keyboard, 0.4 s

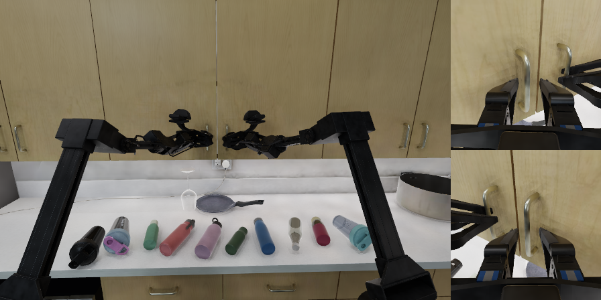R 9 200 953, -56 2 83, 83 0 56, 30. L -72 189 947, 50 -2 87, 87 0 -50, 31. Camera 627, 0 25 97, 100 0 0

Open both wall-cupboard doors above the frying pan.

R> d1 s1 x1 L> r1 x1
